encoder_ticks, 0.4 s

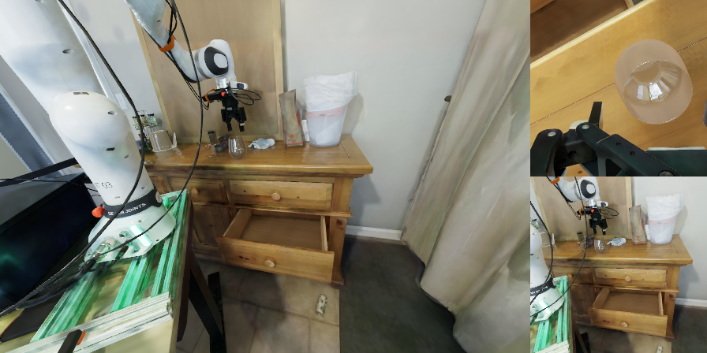R joints 29 -5 14 -135 -2 130 16, 358 328 138, 1 -3 -100, -49 87 -3, 87. Camera 247 -493 299, 24 86 -46, 94 -32 -10
2381,1993,2207,508,2026,3526,2230,87

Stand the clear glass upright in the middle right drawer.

2386,1983,2208,495,2053,3535,2228,87
